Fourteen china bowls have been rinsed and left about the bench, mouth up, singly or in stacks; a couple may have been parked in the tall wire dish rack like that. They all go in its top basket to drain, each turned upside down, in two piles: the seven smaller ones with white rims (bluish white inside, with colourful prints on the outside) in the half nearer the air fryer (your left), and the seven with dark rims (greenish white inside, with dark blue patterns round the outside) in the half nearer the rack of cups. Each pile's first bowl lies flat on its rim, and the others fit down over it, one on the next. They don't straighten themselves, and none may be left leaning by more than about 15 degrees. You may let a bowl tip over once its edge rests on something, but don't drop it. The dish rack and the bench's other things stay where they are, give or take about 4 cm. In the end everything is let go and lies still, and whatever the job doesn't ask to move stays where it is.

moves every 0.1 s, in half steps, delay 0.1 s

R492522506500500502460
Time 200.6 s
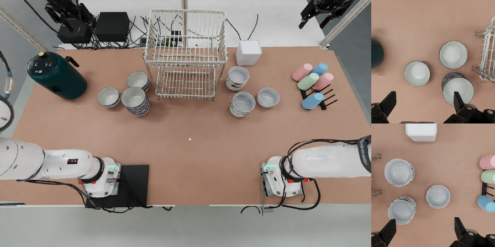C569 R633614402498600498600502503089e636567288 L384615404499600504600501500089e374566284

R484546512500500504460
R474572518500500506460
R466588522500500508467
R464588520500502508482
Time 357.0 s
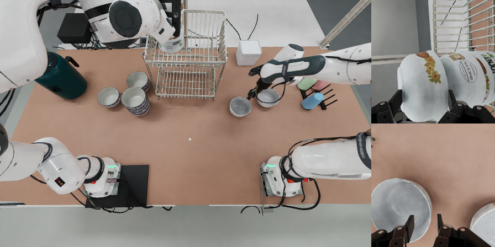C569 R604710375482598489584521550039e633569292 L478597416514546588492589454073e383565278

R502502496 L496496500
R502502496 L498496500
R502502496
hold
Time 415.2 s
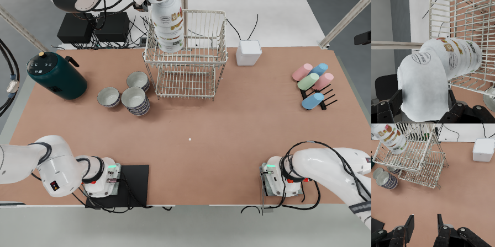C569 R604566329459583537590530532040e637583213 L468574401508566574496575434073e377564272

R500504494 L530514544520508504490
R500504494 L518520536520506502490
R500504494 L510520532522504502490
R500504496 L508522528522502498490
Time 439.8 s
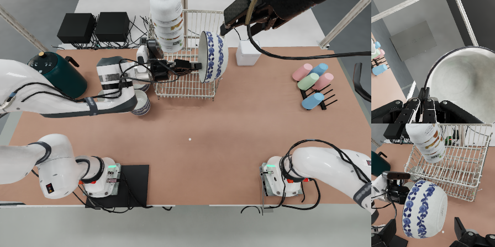C569 R529567337459583538590530532089e621573231 L515607349599490504492409458004e372563271

L552476530500494490496
L550476530500492490496
L548480528502494490496
L548480526502494492496
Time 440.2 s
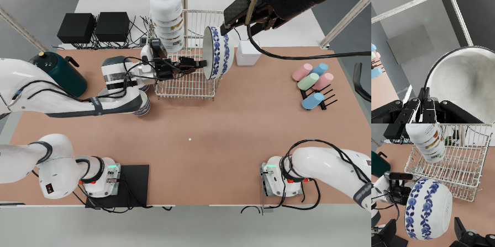C569 R529567337459583538590530532089e621573231 L518604350599486506490409460004e374563272

L546482524502494492496
L546480524502494492496
L542484524502496492496
L538488524502496494496
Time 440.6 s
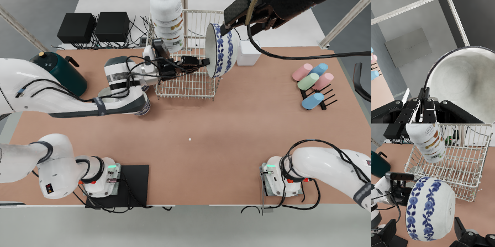C569 R529567337459583538590530532089e621573231 L521602350598484508488409460004e375563272

L534490524502498496496
L532492524
L530492524
L530492522
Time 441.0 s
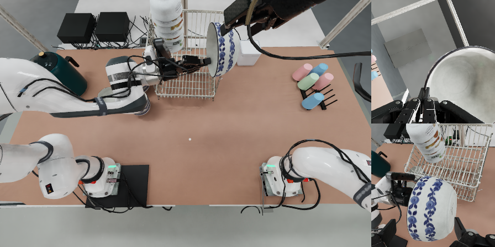C569 R529567337459583538590530532089e621573231 L521602350598483508488409460004e376564273

L528494520
L522498516
L512500510
L502500504
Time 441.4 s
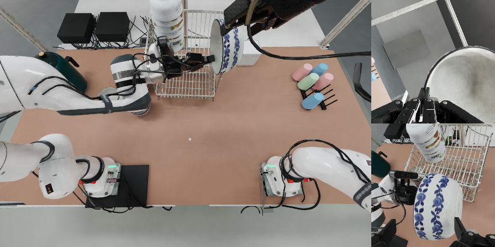C569 R529567337459583538590530532089e621573231 L525602353598482509487410459004e380564274

L494496500
L492494498
L492494496
L492496494
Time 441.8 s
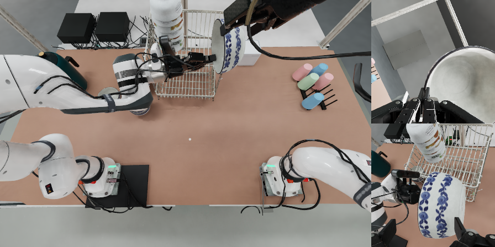C569 R529567337459583538590530532089e621573231 L526602354598482509487410459004e381564275

L492496494
L492496494
R504502504 L492496494
R508502508498502500500 L492496494
R512506514 L494500494
R516512518498504500500 L494504496
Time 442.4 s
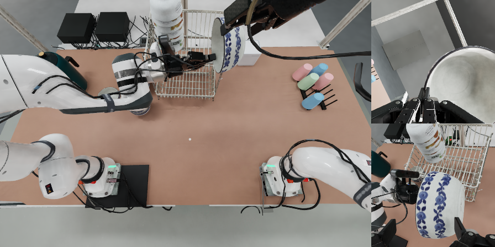C569 R529566337459583538590530532089e621573231 L525601354598481509487410459004e381564275

R514518520 L496506496
R512524522498504498500 L498504498
R506524520
R502524518
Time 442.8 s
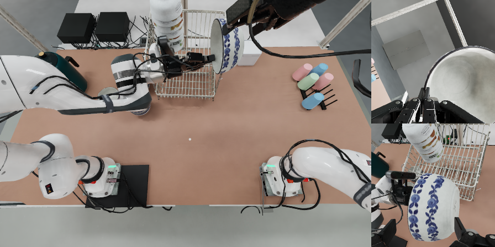C569 R531568339459583537590531530089e621573231 L525601353598482509487410459004e380564274

R500520516
R498520516
R496520514
R496518512
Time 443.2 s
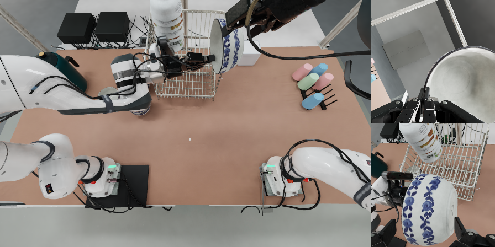C569 R531571340460584537590531530089e621573231 L525601353598482509487410459004e380564274

R494518512
R496514508
R496510508
R498506506
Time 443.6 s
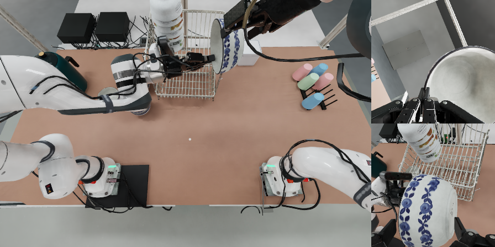C569 R531572341460584537591530529089e621573231 L525601353598482509487410459004e380564274

R498506506
R498506504
R498506504
R498504504
R498504502
hold
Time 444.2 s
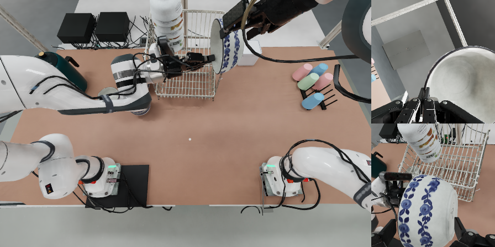C569 R531573342460584537591530530089e621573231 L525601353598482509487410459004e380564274

hold
hold
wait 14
R504498502500502500460
R502498500500502500460
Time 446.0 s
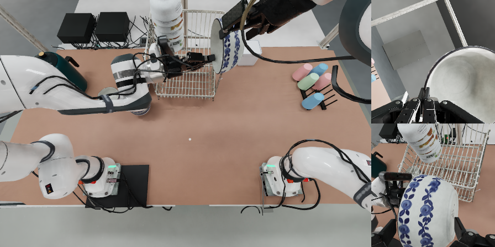C569 R530573342460584537591530530088e620573231 L525601353598482509487410459004e380564274

R502498500500500500460
R502500500500500500460
R502500500500500500460
R502500500500500500460
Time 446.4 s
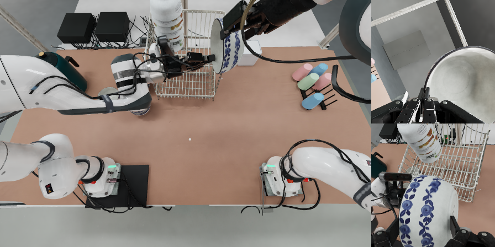C569 R530573342460583538591530530077e620573231 L525601353598482509487410459004e380564274

hold
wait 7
L500500500500500500536
L500500500500500500536
L500500500500500500535
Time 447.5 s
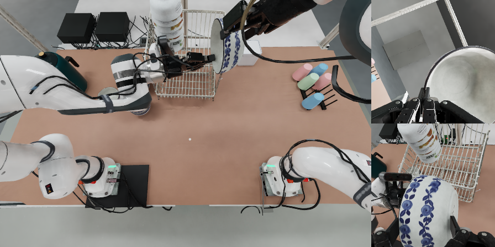C569 R531573342460584538591530529077e620573231 L525601353598482509487410459011e380564274

R500496498 L498508500500500500522
R498492496 L498514498500500502508
R498490496 L498516498
R498492496 L498516498
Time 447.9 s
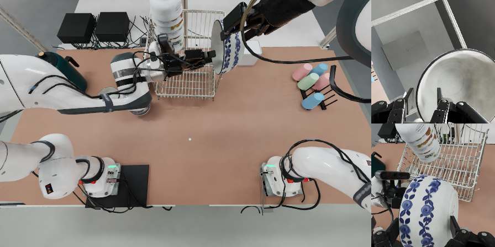C569 R531574342460584537591530529077e620573231 L525599353598481509486410459040e380564274

R498494498 L498514498
R496494498 L498510500
R496496500 L498506500
R496498500
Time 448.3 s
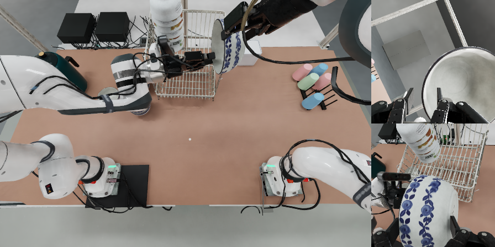C569 R531573342460584538591530529077e620573231 L525601353598482509487410459040e380564274

R496498500
R502498500 L488502500
R506496500 L476504500
R512498500498496498490 L450508498
R516500498498494496490 L426510494
